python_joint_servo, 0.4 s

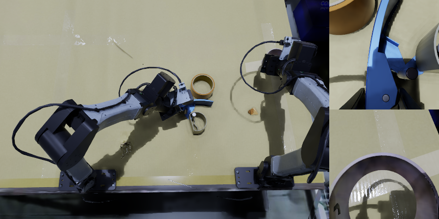R joints -11 91 50 -4 -1 -1, 413 -384 93, 70 -11 -71, -16 -99 0, 81. L joints -45 102 55 -11 16 22, 258 -16 38, 17 -56 -81, -95 -30 1, 31. Camera -49 26 892, 33 1 -94, -1 -100 -2
right.servo_j([-0.186, 1.590, 0.875, -0.078, -0.022, -0.020])
right.gripper.move(0.081)
left.servo_j([-0.789, 1.774, 0.960, -0.185, 0.279, 0.388])
left.gripper.move(0.031)

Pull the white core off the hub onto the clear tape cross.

right.servo_j([-0.232, 1.781, 0.954, 0.023, 0.012, 0.016])
right.gripper.move(0.040)
left.gripper.move(0.030)
